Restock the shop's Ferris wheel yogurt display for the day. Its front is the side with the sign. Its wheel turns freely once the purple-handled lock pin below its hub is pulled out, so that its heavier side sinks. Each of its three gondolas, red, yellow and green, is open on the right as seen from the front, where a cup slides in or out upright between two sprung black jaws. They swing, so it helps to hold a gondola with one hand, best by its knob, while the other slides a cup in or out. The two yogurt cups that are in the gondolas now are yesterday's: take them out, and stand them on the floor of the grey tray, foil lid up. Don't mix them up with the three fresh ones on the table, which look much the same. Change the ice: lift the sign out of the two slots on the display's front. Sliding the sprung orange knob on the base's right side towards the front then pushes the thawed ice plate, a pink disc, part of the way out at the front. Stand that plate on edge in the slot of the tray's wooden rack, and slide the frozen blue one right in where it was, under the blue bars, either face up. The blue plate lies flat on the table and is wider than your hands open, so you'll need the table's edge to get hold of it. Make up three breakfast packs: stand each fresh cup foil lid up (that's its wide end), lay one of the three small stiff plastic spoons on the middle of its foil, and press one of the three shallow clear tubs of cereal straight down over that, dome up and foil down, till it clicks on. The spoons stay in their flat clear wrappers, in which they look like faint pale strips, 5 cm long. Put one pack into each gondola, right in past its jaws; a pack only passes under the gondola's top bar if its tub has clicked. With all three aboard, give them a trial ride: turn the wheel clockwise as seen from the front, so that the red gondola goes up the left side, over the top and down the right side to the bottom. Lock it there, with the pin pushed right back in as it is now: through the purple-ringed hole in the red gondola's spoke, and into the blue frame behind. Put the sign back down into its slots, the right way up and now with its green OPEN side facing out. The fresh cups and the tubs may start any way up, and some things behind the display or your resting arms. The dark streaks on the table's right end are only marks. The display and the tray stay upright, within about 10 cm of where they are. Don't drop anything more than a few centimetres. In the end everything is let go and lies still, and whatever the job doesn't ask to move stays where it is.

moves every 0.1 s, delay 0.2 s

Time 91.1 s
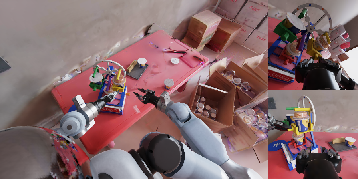C556 R502689367436538567573502568036e594647239 L476669356549541577570429493016e371664244

R503551460495514497500e487495473
R500538463496512498500e489495478
R498526470497509499500e491496484
R497514481498504500500e494498490
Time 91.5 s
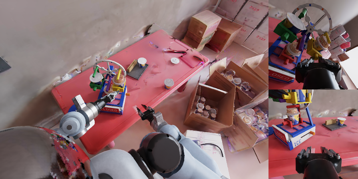C556 R507713354456548576587500550036e589646228 L476669356549541577570429493016e371664244

R498505492e498499496
hold
hold
hold
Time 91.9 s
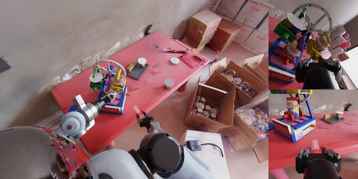C556 R507719348461550578590501544036e587645224 L476669356549541577570429493016e371664244

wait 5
R499501501
R498502503
R497502504
R498503504
R498503504e506502511
R499504505e506502511
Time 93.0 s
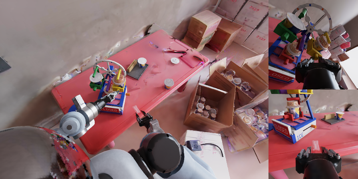C556 R505719349461549578589501545036e587646225 L476669356549541577570429493016e371664244

R498503504500499500500
R498503504
R498503504
R498503505500499500500
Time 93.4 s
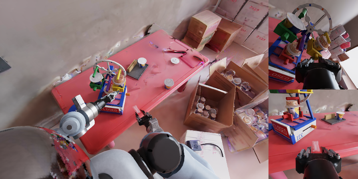C556 R505719351461549578589501545036e589647228 L476669356549541577570429493016e371664244

R498503504
R499503504
R499503505499499500500
R498503505
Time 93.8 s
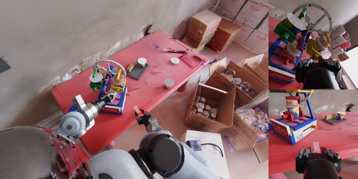C556 R504720352460549577589500546036e589649230 L476669356549541577570429493016e371664244

R498502506
R498503505
R499503503
R500504501
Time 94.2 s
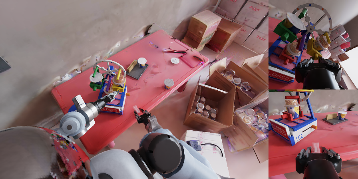C556 R503721354459550576588501547036e589651232 L476669356549541577570429493016e371664244

R501505500
R501505501
R500505501
R500506500
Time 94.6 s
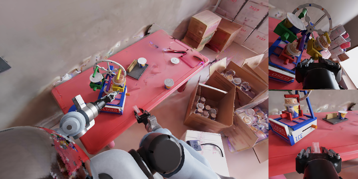C556 R503722355459550576588501547036e589652233 L476669356549541577570429493016e371664244

R500500500
R500500500500500500500
hold
hold
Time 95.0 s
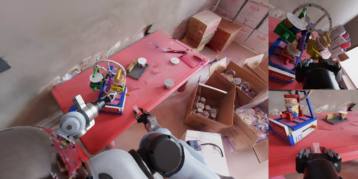C556 R502722355459549577588501547036e589653233 L476669356549541577570429493016e371664244

R500502500500500500463
R500501500500500500463
R500501500500500500475
R500500500500500500483
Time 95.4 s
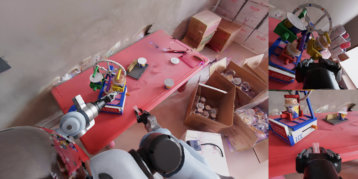C556 R502722355459549577588501547021e589653233 L476669356549541577570429493016e371664244

R500500500500500500483
R500500500500500500483
R500484500
R500467500
R509451507
R519447514
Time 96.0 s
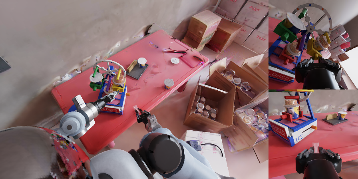C556 R503718355459550577588501547018e589651232 L476669356549541577570429493016e371664244

R524445517
R524446517
R514467510
R505487504
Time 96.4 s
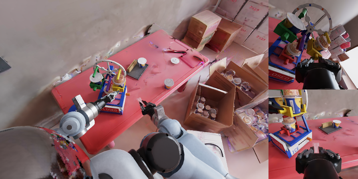C556 R510699360459550576589502546018e592642230 L476669356549541577570429493016e371664244

hold
hold
hold
hold
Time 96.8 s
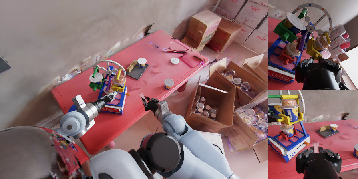C556 R512693362459549577588501547018e592640230 L476669356549541577570429493016e371664244

hold
R511505508500502500490e500505503
R539515529500508498490e500515509
R574524554500516497490e499528518
R600525568500521498490e497536524
R608521567500522500490e496536526
R598515555500520501490e496530524
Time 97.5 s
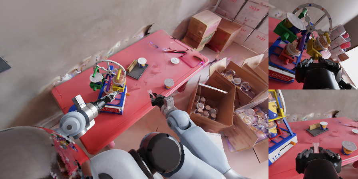C556 R531699375471550582594500534018e592646233 L476669356549541577570429493016e371664244

R566509535500514501490e497520517
R530504515500507500490e498509508
R507501504
hold
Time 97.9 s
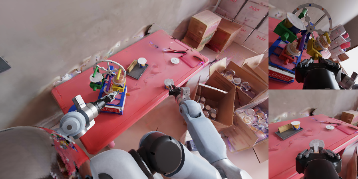C556 R562704394490550586599500512018e591656241 L476669356549541577570429493016e371664244

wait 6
L501501499500501500517
L501501499500501500517
L500501500500500500515
L499499501500500500505
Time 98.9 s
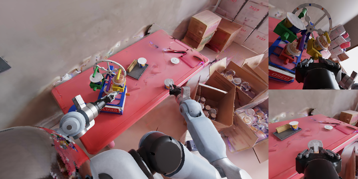C556 R563704394491550586599500511018e590657242 L476670356550541576570429492022e371664244

L491489489
L482478477
L478470472
L480470470
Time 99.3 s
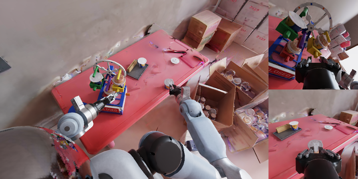C556 R563704394491550586599500511018e590657242 L474668352550542576570429493031e369663242

L480471470
L480470471
L487480484
L495491496
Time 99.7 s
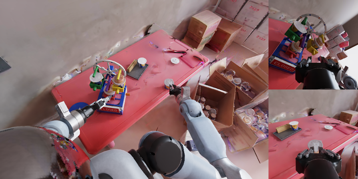C556 R563704394491550586599500511018e590657242 L466658340550542576570429493031e362659232

hold
L499498501
L499498501
hold
L499499501
L499499501
L499499501
L499499501
L499499501
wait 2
R499502506
R499504511
R498504512
